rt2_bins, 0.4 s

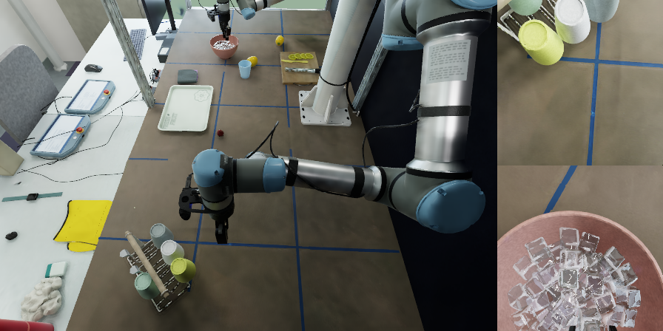R 587 -529 116, 0 0 -100, 48 -88 0, 34. L 466 824 272, -1 0 -100, 5 -100 0, 88. Camera 380 1114 1011, 2 -57 -82, -100 -3 -1

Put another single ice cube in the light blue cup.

0 128 128 121 128 128 128 158 128 128 128 128 128 128 0
